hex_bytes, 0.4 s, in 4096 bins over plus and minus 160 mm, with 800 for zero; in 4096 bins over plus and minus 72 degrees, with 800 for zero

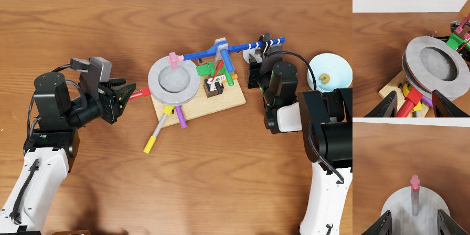R 228 875 489, -15 38 91, 99 0 16, 38. L -112 709 325, 68 37 64, 74 -36 -57, 31. Camera 898, 0 94 33, 100 0 0

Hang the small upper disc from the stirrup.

7FD7FF86680080080096C800800800800800800AD8
